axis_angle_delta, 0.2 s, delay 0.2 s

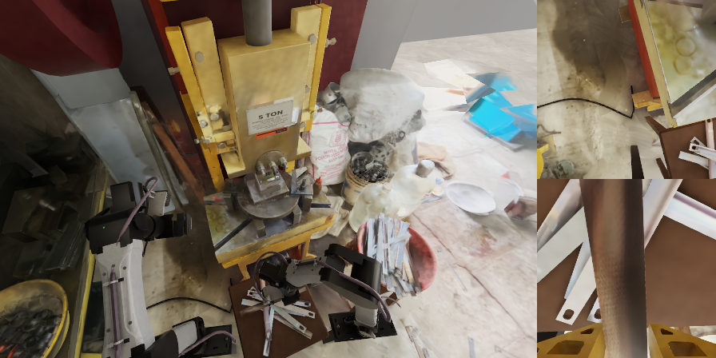R 127 -43 658, -3 -4 -100, 98 18 -3, 22. L 273 320 1023, 48 0 -88, 1 -100 1, 94. Camera -64 29 1603, 64 -4 -77, -9 -100 -3

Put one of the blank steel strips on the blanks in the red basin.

right position: 1.9 -6.9 -0.1; rotation: -0.18 0.09 -0.98 16.0; gripper: 0.0
left position: 0.0 0.0 0.0
